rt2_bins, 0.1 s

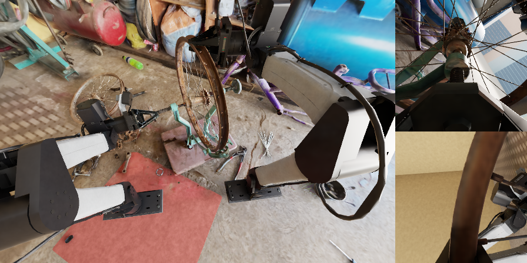R 329 -39 591, 7 100 0, -4 1 -100, 15. L 267 116 388, 26 -96 -2, -56 -17 81, 59. Camera -60 -3 790, 51 -6 -86, -12 -99 0

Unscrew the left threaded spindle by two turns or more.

0 128 128 128 128 128 128 255 128 128 128 116 167 128 127
